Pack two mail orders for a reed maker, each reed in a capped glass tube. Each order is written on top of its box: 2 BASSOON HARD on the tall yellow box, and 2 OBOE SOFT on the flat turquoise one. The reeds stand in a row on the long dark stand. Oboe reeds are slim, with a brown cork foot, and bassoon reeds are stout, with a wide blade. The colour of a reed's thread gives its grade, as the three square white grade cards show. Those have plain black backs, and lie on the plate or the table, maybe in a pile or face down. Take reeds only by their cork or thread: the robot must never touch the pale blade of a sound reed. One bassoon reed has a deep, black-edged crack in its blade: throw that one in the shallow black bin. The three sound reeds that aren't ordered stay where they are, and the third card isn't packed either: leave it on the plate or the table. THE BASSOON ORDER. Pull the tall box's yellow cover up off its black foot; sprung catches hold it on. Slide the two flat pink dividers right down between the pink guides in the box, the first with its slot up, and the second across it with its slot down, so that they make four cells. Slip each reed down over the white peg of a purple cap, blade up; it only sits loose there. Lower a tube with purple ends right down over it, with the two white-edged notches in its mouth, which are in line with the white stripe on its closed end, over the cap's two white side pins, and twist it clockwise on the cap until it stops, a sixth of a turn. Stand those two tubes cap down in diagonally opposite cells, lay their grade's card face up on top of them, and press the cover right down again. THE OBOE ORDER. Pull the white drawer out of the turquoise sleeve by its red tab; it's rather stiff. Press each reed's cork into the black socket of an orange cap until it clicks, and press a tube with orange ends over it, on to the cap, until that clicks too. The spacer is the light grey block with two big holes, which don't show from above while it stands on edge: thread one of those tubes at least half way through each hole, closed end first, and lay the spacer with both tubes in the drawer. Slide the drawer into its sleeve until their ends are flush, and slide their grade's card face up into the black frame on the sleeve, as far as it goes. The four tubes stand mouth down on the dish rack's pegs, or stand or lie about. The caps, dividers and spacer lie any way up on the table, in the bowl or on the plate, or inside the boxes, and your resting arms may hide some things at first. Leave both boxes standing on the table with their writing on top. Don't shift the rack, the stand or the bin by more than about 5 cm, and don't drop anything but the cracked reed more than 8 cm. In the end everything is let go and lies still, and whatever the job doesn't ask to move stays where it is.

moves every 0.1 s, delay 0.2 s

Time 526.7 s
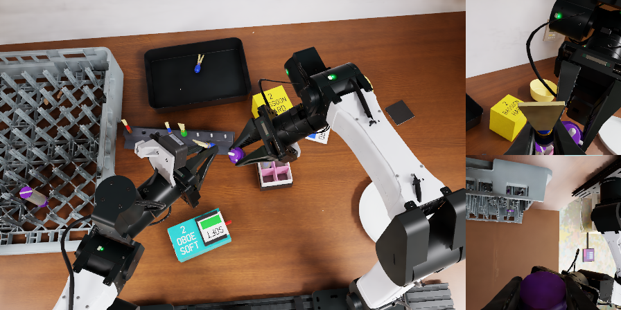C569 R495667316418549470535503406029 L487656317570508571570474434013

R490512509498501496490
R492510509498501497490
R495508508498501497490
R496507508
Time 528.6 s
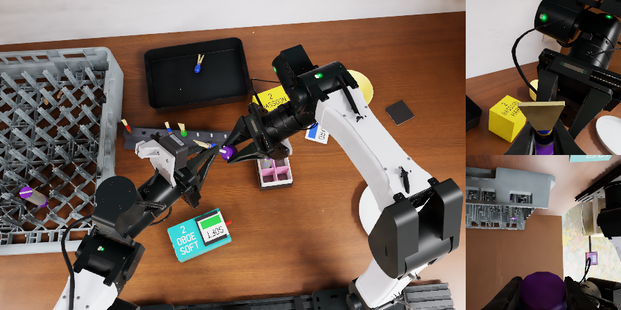C569 R492670318420552470534499406029 L487656317570508571570475433013

L501505502
L501506502
L502507503
L502507503
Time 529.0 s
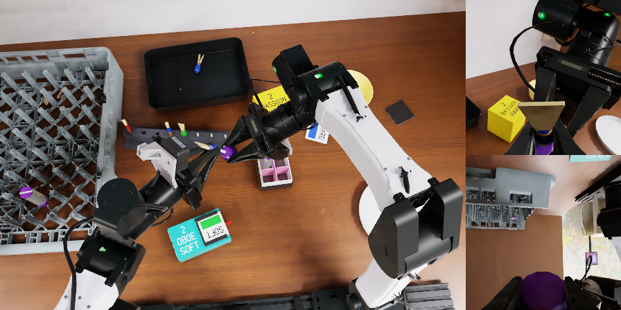C569 R492670318420552470534499406029 L488656317571507571570475433013

L501507503
L500506503
L500505503
L500505503
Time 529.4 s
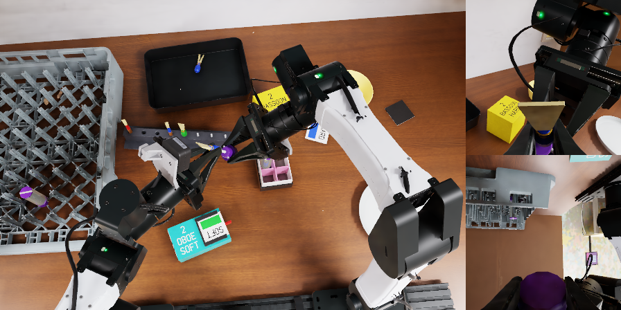C569 R492670318420552470534499406029 L488656317571507571570475433013

L500505503
L500504502
L500503501
hold
hold
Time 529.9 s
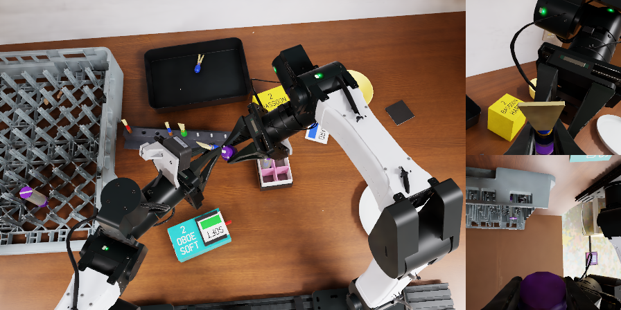C569 R492670318420552470534499406029 L488657317570508571570475433013

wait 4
L501500500
L501501500
L501502501
L501503501
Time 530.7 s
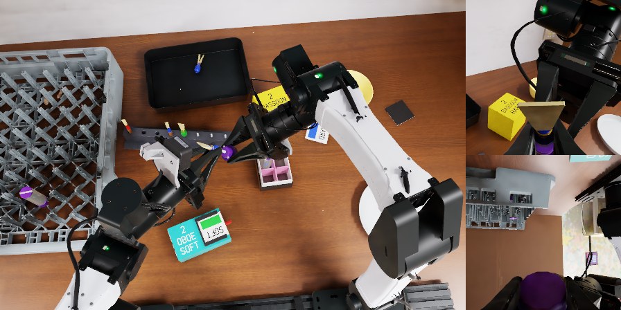C569 R492670318420552470534499406029 L488658317570508571570475433013

L501503501
L501503501
L501503501
L502503500
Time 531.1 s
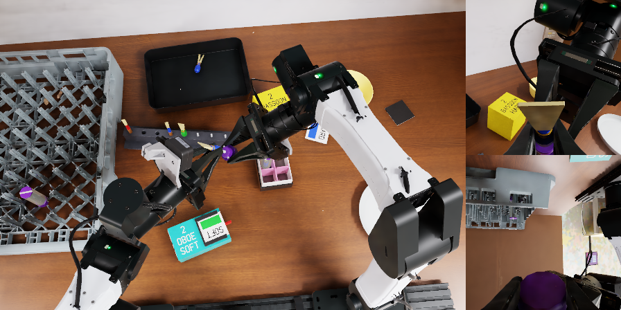C569 R492670318420552470534499406029 L489659318570508571570475434013

L502503500
hold
hold
hold
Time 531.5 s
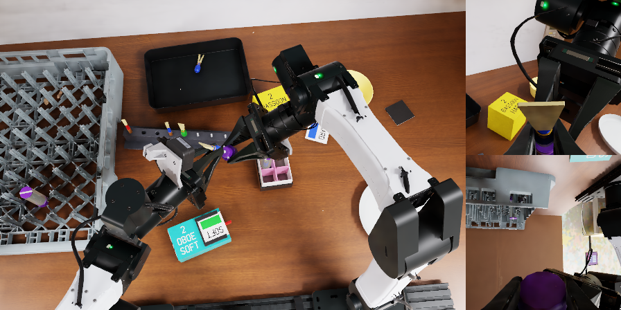C569 R492670318420552470534499406029 L489660318570508571570475434013

hold
L502502500
L503504501
L504506501
L504507501
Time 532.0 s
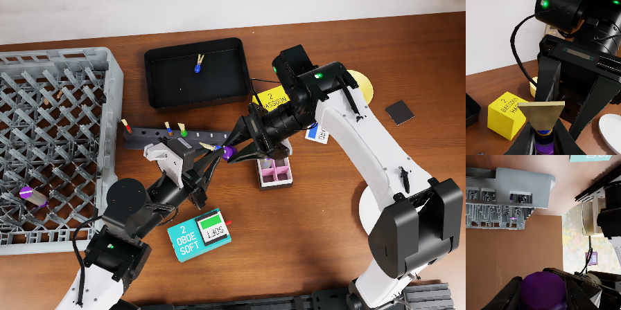C569 R492670318420552470534499406029 L490660318570508571571475434013

L503504500
L501502500
hold
hold
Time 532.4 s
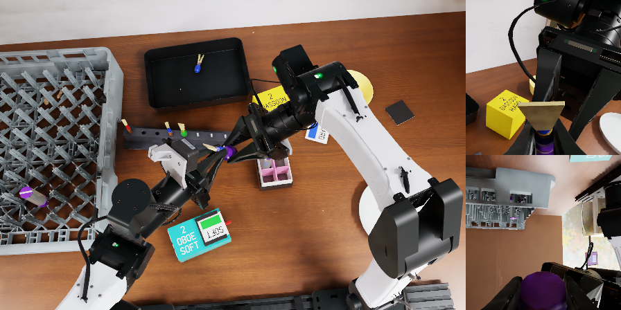C569 R492670318420552470534499406029 L490662318570508571571475434013

L500500500500501500524
L500500500500501500524
L500500500500500500517
hold
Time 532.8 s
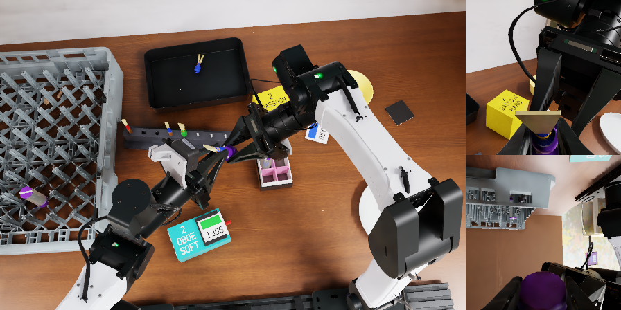C569 R492670318420552470534499406029 L490662318570508571571475434035

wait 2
L490498492501500500500
L479496484502499501500
L474493476
L476489474504501500500
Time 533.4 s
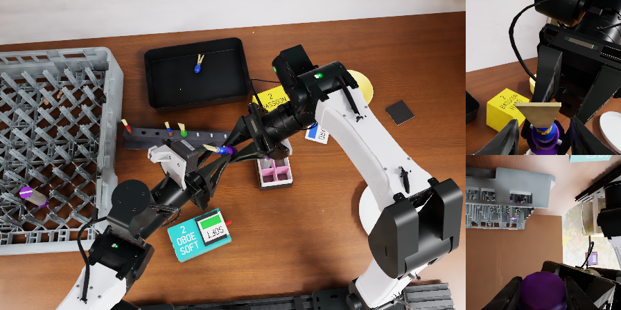C569 R492670318420552470534499406029 L488663316569510572572474435035

L475487482502499501500
L473486491501496503500
L469490503498491505500
L467489511497488506500
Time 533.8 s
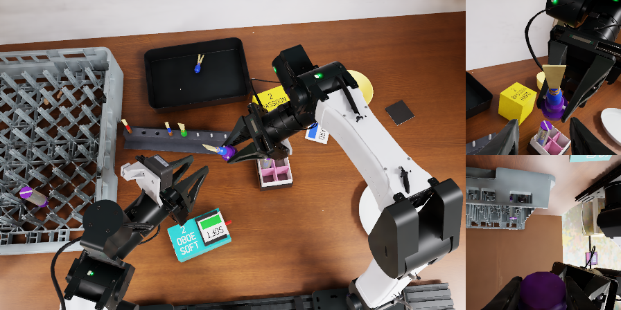C569 R492670318420552470534499406029 L478662311565512575575473440035

L474485511500491505500
L471486513499489506500
L467492516495487507500
L474490513497490506500
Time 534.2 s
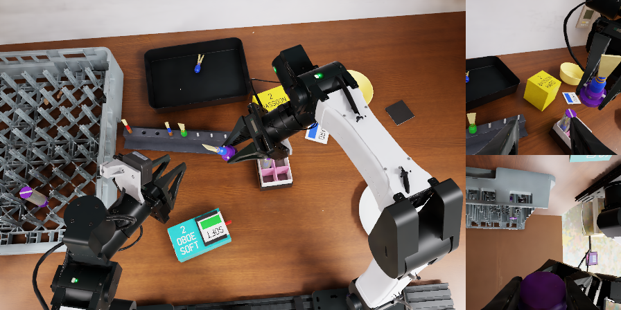C569 R492670318420552470534499406029 L468663313554521582583473452035

L471488513498489507500
L465489514496487508500
L470488513498490507500
L467489513497489508500
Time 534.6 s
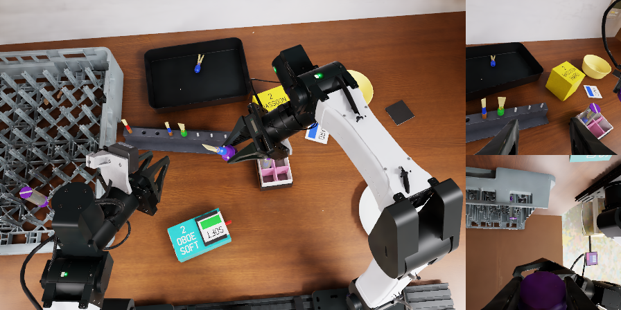C569 R492670318420552470534499406029 L459666317543533584590472466035

L462492511495488509500
L469489510497490508500
L467490509496490508500
L462493508494488508500
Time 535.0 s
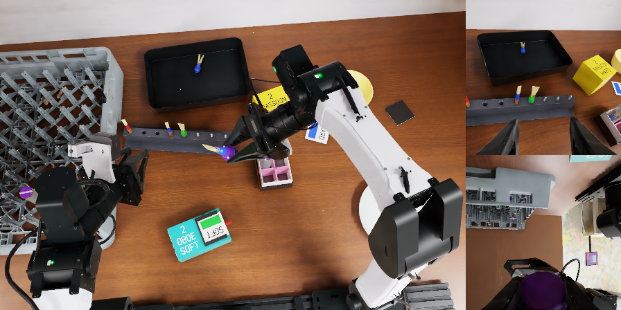C569 R492670318420552470534499406029 L448668320529544585595475480035

L466490507496490507500
L464491506495490508500
L461496504492489508500
L466492505495491508500
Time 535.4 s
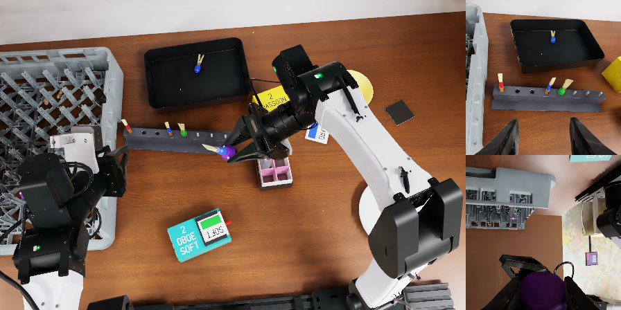C569 R492670318420552470534499406029 L438671321518555582597477494035

L464493503494491508500
L460496500492490507500
L465494501493491507500
L463495500493492507500
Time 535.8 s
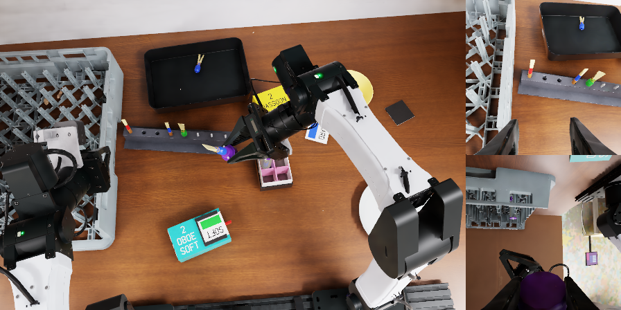C569 R492670318420552470534499406029 L427673321507565575598481507035

L459494497492491507500
L461494497492492507500
L460495496492493507500
L458495494491492507500
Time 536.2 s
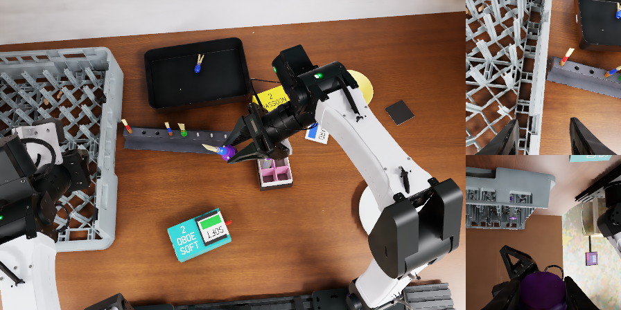C569 R492670318420552470534499406029 L416676320497575566597486520035

L458495493492492507500
L457496491491493507500
L456497488490493507500
L454497487490493506500
